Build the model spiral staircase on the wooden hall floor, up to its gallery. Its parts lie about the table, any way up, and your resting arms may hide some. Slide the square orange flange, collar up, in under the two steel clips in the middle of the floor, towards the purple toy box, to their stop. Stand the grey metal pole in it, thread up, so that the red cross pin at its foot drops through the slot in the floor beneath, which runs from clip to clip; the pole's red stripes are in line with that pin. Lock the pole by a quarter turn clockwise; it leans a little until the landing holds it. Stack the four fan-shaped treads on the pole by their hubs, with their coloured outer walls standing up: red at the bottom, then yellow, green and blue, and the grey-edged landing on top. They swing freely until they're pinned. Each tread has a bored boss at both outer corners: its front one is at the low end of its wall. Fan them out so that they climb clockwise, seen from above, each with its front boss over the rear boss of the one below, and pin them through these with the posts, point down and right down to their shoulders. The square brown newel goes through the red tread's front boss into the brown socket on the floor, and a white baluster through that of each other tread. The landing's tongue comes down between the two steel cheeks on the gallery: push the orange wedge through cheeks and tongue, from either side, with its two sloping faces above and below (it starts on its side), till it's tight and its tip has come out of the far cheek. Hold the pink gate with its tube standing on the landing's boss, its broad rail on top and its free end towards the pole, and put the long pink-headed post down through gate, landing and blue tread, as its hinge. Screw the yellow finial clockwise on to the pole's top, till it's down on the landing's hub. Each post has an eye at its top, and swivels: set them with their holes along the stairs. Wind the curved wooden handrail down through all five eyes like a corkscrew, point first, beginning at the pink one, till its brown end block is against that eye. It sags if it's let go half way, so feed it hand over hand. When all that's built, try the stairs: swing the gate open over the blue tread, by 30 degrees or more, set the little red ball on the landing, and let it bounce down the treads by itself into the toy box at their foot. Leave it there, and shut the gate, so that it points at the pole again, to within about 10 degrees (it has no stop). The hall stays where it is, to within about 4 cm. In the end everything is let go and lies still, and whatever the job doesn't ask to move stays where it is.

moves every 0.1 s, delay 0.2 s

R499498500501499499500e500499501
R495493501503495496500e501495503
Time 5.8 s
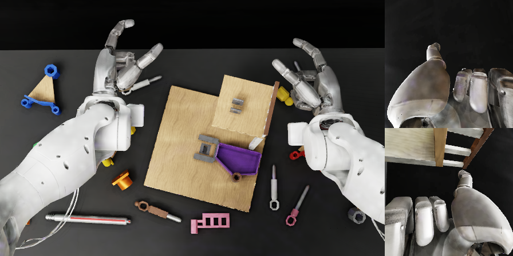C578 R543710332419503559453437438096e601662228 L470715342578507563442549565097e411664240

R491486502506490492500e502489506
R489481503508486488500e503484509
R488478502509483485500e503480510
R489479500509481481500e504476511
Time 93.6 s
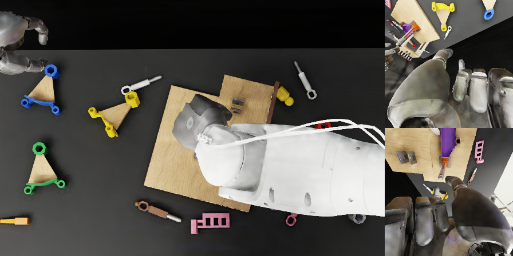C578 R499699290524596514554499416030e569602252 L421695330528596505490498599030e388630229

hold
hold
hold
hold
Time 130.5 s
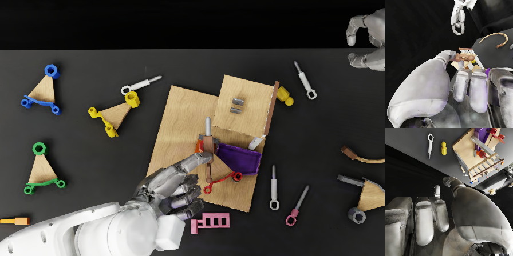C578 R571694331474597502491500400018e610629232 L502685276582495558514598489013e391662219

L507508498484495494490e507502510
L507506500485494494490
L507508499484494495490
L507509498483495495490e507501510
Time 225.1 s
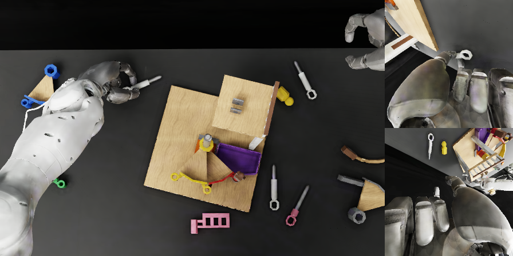C578 R570694331474597502491500400030e610629232 L459754330556583501462525589009e417664244

L498454501
L496459502
L498470502
L499485501
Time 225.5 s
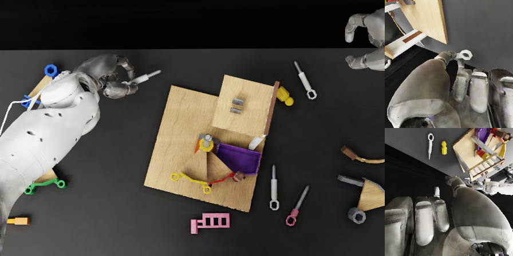C578 R570694331474597502491500400030e610629232 L458738331556583501461525589009e410657243

L499496501
hold
hold
L500499500e500500500
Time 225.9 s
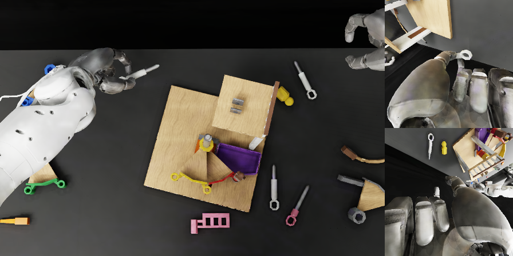C578 R570694331474597502491500400030e610629232 L458735331556583501461525589009e406654242

L502495502500498498494e499498500
L505490504500496495494e498497500
L508484505501495493494e497495500
L510480506501493491494e496493500
L510476507500491489494e496492500
L510473507499490488494e495491500
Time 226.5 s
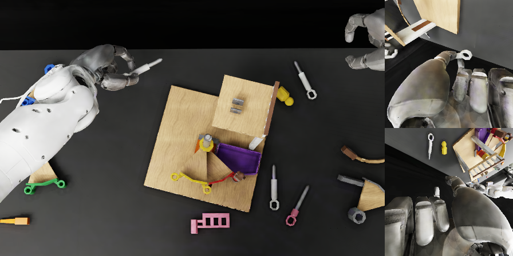C578 R570694331474597502491500400030e610629232 L462728333564577506457529586009e405652242

L510471507499489487494e495490499
L510470506498488486494e494489499
L509469504496487485494e494488499
L509469503494486485494e494488498
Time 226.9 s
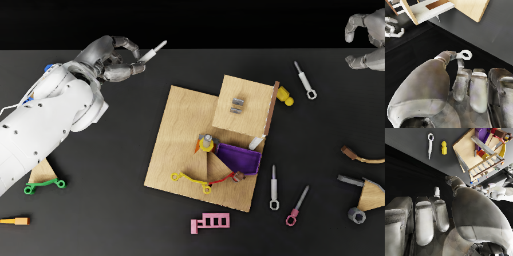C578 R570694331474597502491500400030e610629232 L467716335577562516450541577009e403648242

L507471501493485485494e494488498
L506473497491485485494e493487497
L505475494489486485494e493487496
L506478491488486485494e493487496
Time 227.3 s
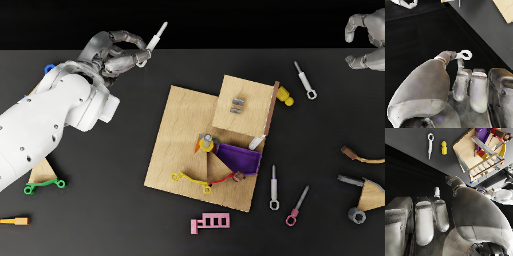C578 R570694331474597502491500400030e610629232 L471704334584546528447561559009e400642241

L505482488487486486494e493487496
L505484484485486487494e493487495
L506487481483487488494e493488495
L506489478483489489494e494489494
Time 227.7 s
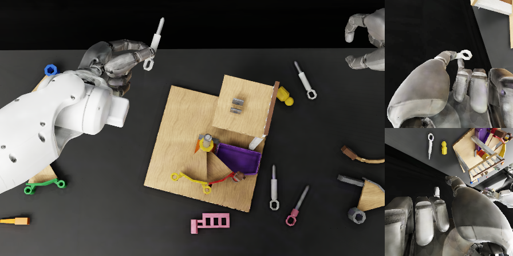C578 R570694331474597502491500400030e610629232 L473696328586534539453583532009e397637239

L507491474482490490494e493489494
L507493472482491490494e494490494
L507495471482492491494e494491494
L507496471483493493494e495492495
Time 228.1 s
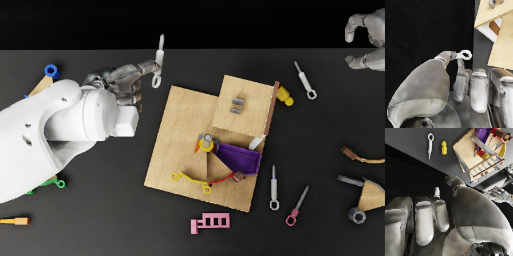C578 R570694331474597502491500400030e610629232 L477692317585531543466594500009e394632237

L508495471484495494494e496492495
L507496471485496495494e496493495
L506496474486496496494e496495495
L506496477488497497494e497496496
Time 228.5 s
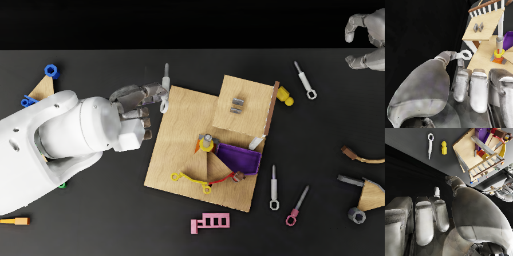C578 R570694331474597502491500400030e610629232 L481690303584534542476593473009e392629234

L505497481491498498494e498496497
L503498487494499498494e498497498
L501499493496499499494e499498498
L500500497e500499499
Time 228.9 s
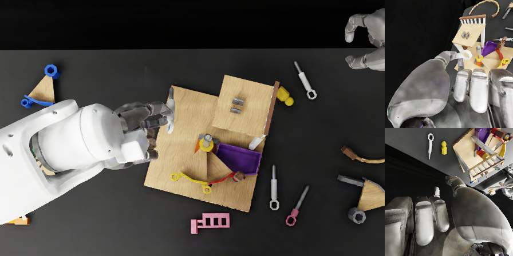C578 R570694331474597502491500400030e610629232 L483689295584537539480589459009e391627233

hold
hold
hold
hold
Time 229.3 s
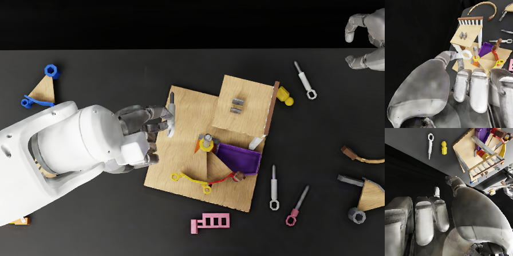C578 R570694331474597502491500400030e610629232 L483689294584537539481588457009e391627233

L501501499499500499494e500500500
L503506495495499498494e502501502
L505511489489497497494e503501504
L508516483484496496494e505502506
L511518478480495495494e506503507
L512519475477494494494e507504508
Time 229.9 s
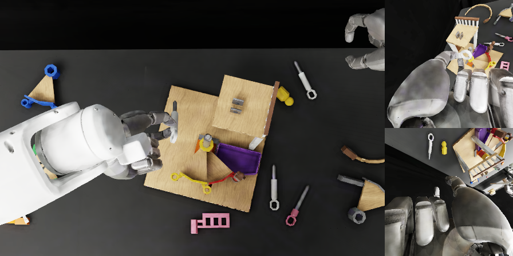C578 R570694331474597502491500400030e610629232 L485693289584539536487581443009e393627234

L513518474475493493494e508504509
L514517472474492493494e509504509
L515514473474492494494e509505509
L515511476474491495494e509505509
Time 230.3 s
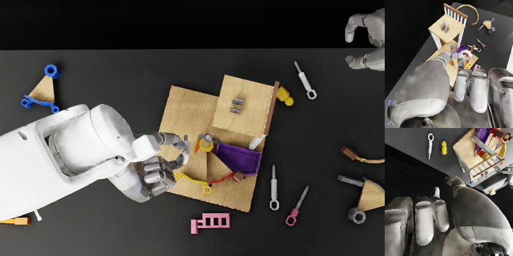C578 R570694331474597502491500400030e610629232 L491701278585543530502554416009e396629238

L514509478475491495494e509505509
L513507481478492495494e508505508
L512505484480493496494e507504507
L509504489484494497494e506504505
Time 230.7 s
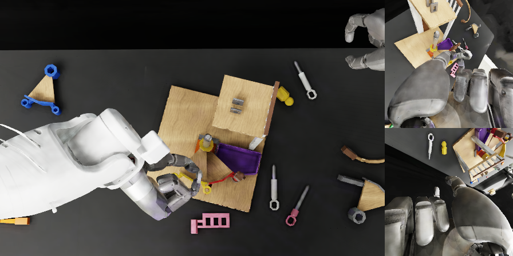C578 R570694331474597502491500400030e610629232 L497704268585547524517518403009e399631242

L507502493489495498494e504503504
L504501496493497499494e502501502
L501501498e501500501
hold
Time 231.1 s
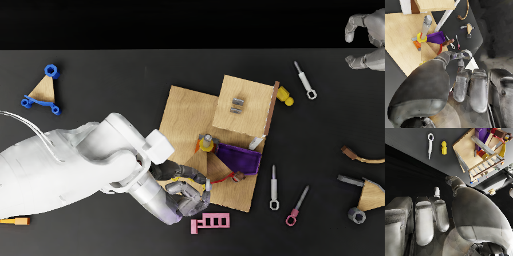C578 R570694331474597502491500400030e610629232 L500705265585548522525500403009e401632243

hold
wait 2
L500508501e502506501
L500525501e505517503
L500529499e506519503
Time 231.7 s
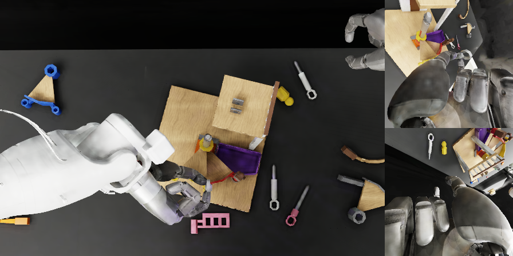C578 R570694331474597502491500400030e610629232 L500707265585549521525499403009e402634244

L501515498e503510501
L500503500
hold
hold
